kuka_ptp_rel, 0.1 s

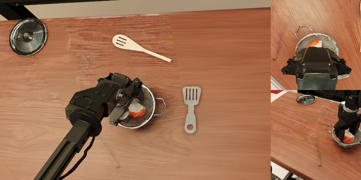R joints -18 9 25 3 56 -80, 281 -93 40, 3 0 -100, 86 -51 2, 41. Camera 150 -249 724, 23 20 -95, 3 -98 -20

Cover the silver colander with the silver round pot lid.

PTP_REL {A1 0.30, A2 -0.94, A3 -0.91, A4 -0.01, A5 2.38, A6 0.25}
GRIP(47.1)
